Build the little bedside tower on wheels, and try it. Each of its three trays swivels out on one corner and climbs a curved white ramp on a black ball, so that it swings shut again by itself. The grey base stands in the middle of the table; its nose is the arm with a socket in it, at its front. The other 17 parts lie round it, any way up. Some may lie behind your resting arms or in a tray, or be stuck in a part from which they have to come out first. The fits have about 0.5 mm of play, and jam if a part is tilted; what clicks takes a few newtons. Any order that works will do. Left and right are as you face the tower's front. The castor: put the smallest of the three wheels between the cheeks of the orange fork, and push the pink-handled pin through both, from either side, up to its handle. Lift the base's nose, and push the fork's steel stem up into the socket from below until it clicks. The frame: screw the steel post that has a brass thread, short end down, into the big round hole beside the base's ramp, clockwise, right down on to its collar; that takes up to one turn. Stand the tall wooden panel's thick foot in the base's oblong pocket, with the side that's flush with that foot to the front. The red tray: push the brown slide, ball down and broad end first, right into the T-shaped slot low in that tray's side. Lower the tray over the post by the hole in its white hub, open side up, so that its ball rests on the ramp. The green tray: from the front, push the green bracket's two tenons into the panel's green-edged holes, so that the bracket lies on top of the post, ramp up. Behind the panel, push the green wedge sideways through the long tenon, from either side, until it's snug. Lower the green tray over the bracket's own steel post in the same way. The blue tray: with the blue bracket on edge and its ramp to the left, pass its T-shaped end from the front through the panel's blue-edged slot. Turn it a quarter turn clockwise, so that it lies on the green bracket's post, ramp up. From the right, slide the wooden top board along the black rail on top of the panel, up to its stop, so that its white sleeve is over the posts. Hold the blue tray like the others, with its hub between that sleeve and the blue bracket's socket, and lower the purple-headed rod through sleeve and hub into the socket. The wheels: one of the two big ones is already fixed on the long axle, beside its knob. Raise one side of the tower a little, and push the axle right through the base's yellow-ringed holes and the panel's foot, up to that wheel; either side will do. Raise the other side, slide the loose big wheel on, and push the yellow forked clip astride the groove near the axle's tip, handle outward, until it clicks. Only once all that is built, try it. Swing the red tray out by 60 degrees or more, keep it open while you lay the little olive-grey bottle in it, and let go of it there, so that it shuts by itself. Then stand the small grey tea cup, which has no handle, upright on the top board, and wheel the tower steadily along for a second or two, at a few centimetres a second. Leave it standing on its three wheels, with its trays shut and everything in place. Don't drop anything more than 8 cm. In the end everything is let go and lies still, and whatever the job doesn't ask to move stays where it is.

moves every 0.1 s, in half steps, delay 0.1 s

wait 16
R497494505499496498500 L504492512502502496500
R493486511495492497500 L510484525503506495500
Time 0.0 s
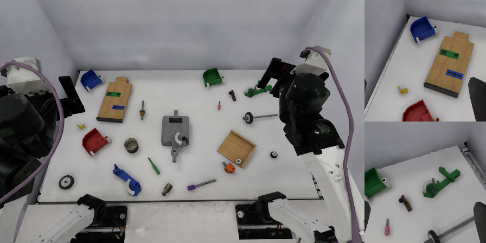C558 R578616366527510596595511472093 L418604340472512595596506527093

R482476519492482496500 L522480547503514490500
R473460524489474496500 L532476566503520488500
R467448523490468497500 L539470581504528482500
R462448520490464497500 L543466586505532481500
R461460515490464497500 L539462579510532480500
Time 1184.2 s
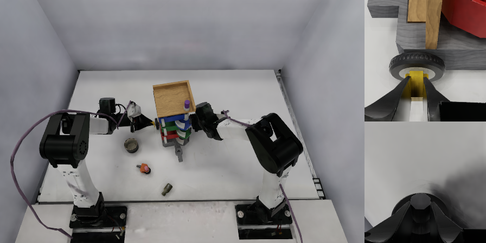C558 R513706386487570571515572432016 L469700375595522521520507402012

hold
hold
hold
L500498500500500500514
L500498500500500500514
L500498500500500500513
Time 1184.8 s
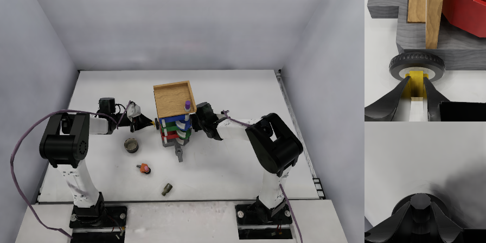C558 R513706386487570571514572432016 L469700375596521521519507402018

hold
hold
hold
hold
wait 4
L482496496
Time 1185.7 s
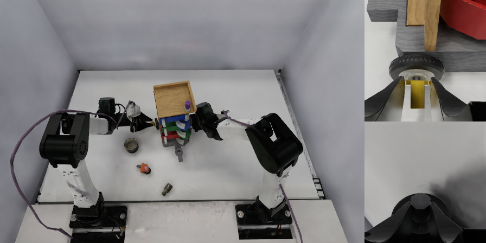C558 R513706386487570571514572432016 L469699375596520520519508402024

L466490496
L468488498
L452464494
L443442489507506499500
L454444488509508498500
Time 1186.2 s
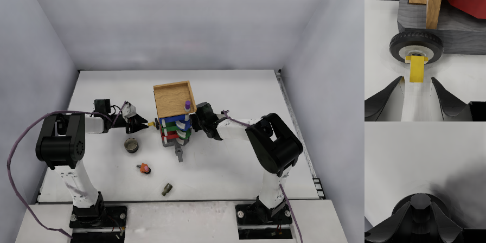C558 R513706386487570571514572432016 L463700374595524522522503403024

L476456486508508497500
L503478475502510493500
L513486477503510490500
L514484486505510491500
L514482489507508492500
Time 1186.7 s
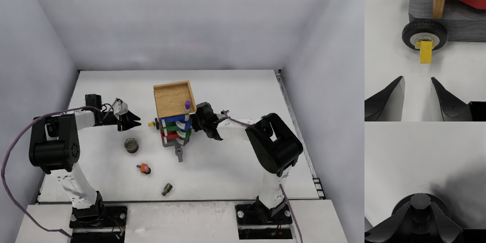C558 R513706386487570571514572432016 L457695374594524523522506403024

L513484490505508493500
L513484490505508493500
L513484490505508493500
L512484493507506492500
L512482493507506492500
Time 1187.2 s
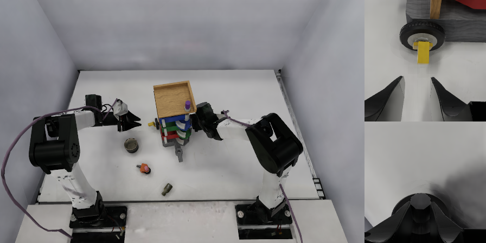C558 R513706386487570571514572432016 L457695374595524522521506402024

L513482494507506492500
L512484493505506493500
L512484493505506493500
L512484493505506493500
L512484493505506493500
L512484493505506493500
L511484494505506493500
L508488494505504493500
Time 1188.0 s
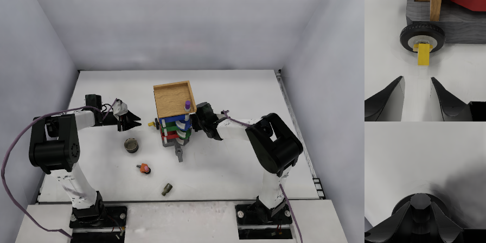C558 R513706386487570571515572432016 L457695374595523522521506402024

L505492496505504496500
L505496496
L503498498
hold
hold
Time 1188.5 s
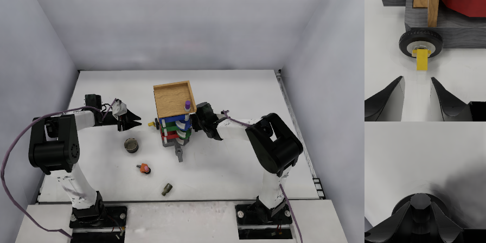C558 R513706386487570571515572432016 L457693373596521521520507402024

R500500503502500499518
R498500501502500499518
R498498501502500499517
R505514496496500495500
R515546483486500488500
R523586471475500481500
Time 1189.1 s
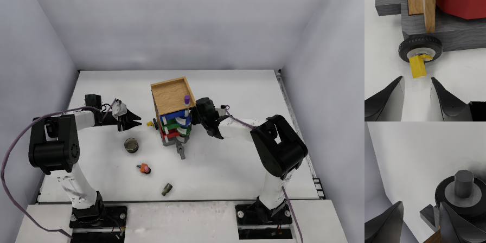C558 R510694390482559579508581442033 L458693373596520521519509402024

R526598465471500480500
R524600463470500478500
R524602463470500478500
R526602465470500478500
R527602463470500478500
R527600463470500478500
R527602463470500478500
R526602465470500478500
R527602463470500478500
R524602463470500478500
R527602463470500478500
R527602463470500478500
R527602463470500478500
R526602465470500478500
R533614436462498474500 L503496498497498502506
R542626411455498469500 L506492495497496505506
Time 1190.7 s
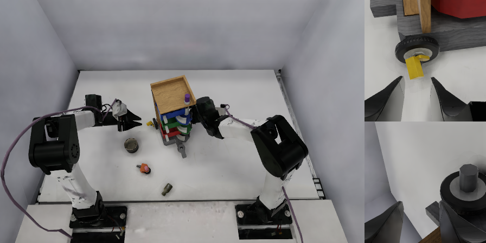C558 R509693391481557580507582443033 L458693373596520520519508402025

R542626411456498471500 L506492495497496505500
R543626413456498471500 L503498498498496507500
R545632421455498469500 L497508502498494507500
R547638427454500468500 L494518502498494507500
R545640428454500468500 L492518503498494507500
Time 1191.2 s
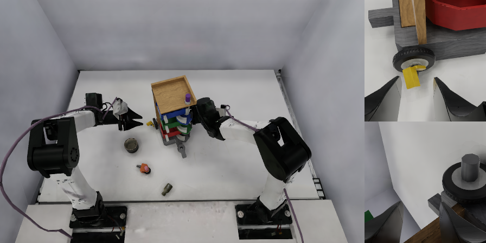C558 R509691389480557580506582443033 L460690372596520519518508402030

R545640428454498468500 L494518502498494507500
R545640428456498466500 L492516503498494507500
R545640428456498466500 L492516503498494507500
R545640428456498466500 L492516503498494507500
R545640428456498466500 L492516503498494507500
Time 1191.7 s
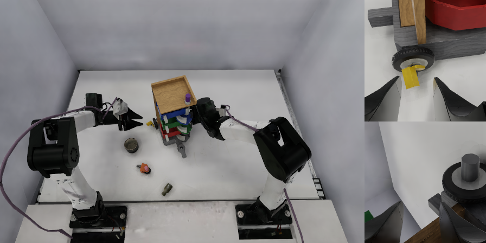C558 R509691389480557580506582443033 L460690372596520519518507402030

R545640428456498466500 L492516503498494507500
R544634430457498468500 L492516503499494508500
R545628418454498468500 L497514502497494510500
R539588408459492471500 L508498491495490519500
R536550397463488476500 L521484481491486527500
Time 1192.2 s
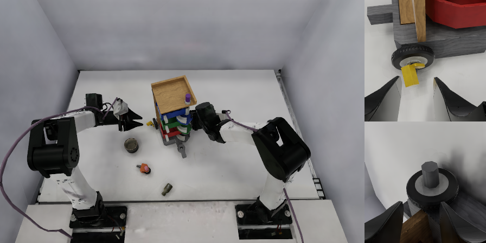C558 R512700384483564575511576436033 L460691372596521520519506402030

R536514423469476484488 L531460468489474534505
R534482456474466493488 L531448462487462538505
R534488468475456497480 L520450461485450532509
R538508467472450497488 L510454467487440528506
R522516460473454495492 L494480487488446520500
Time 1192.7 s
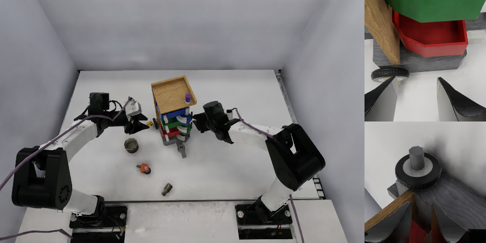C558 R516696378475569568519573434015 L469678361588537528527509404038

R511498459482448499500 L487478490490442510505
R509478463488444504500 L484474490492436503505
R517458466497442510500 L482460481495432494500
R525446470504442512500 L484438480503432488500
R516456465503444510500 L474434487505430478500
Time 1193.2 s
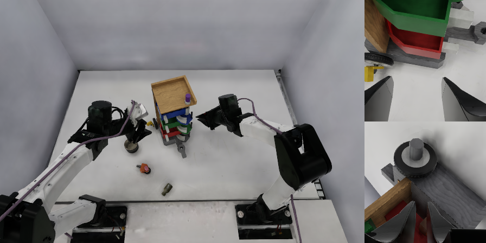C558 R521692378457567560532574440011 L470670352576542549551507414044

R505466461502448509500 L470444491503430472500
R499476460499454506500 L467456493501434466500
R501484459498458507500 L468458498502438460500
R502484458498454507500 L472470507503438459500
R502482455501448507500 L480480510503440459500
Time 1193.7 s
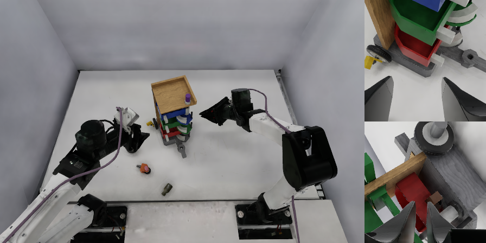C558 R523685377440559554539581456011 L468660343565528571574498433044

R497486454501442507500 L492500519502438460500
R492498448498440507500 L495512527502434460500
R487514444492438506500 L498530530502428460500
R483526440489436506500 L497538528505424458500
R484524441491438507500 L488534517507424457500
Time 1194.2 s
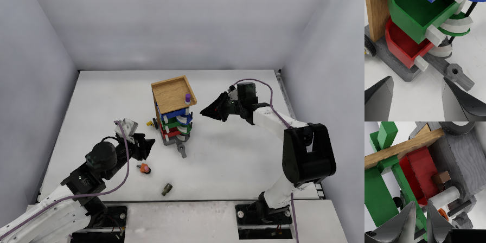C558 R522680375424551541546586478011 L473665338552521583586482452044

R487518442491444512500 L476520511511428456500
R492512445491452512500 L466498509514434456500
R492508448492454516500 L462480517514446463500
R493504452495450519500 L465472523512456470500
R487502454496452524500 L469474525510466480500
